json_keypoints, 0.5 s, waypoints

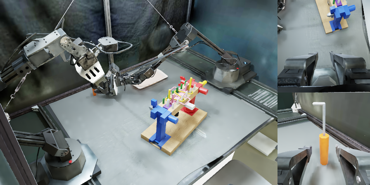R 337 155 42, 54 83 -17, 84 -55 -1, 40. L -13 296 305, -4 -46 -89, -100 10 -1, 23. Camera -573 586 755, 63 -49 -60, -62 -79 0
{"right": {"points": [272.8, 55.7, 62.8, 312.4, 171.0, 42.3, 362.3, 138.4, 41.9]}, "left": {"points": [-8.0, 350.8, 411.6, -33.9, 297.6, 305.0, 8.4, 293.5, 305.2]}}

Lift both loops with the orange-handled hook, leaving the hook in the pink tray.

{"right": {"points": [279.3, 64.9, 60.6, 318.8, 180.3, 39.7, 369.0, 147.4, 39.3]}, "left": {"points": [-8.1, 349.9, 411.1, -34.2, 297.1, 304.4, 8.6, 293.0, 304.6]}}
